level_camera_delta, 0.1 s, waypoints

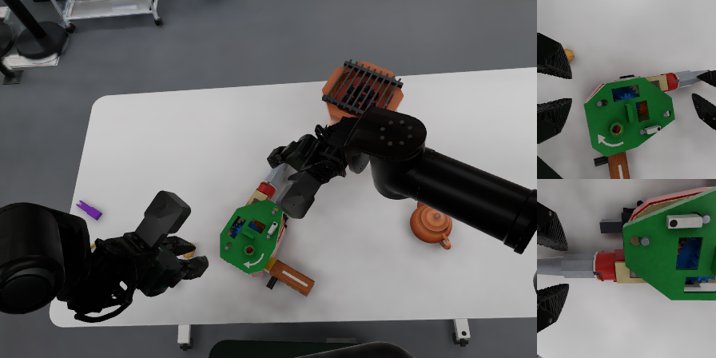R -38 790 385, -43 86 26, -73 -50 46, 40. L -202 731 189, 26 91 33, 75 3 -66, 25. Camera 854, -8 90 42, 100 9 0

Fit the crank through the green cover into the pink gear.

R500500500500501500501 L448508497489508510501
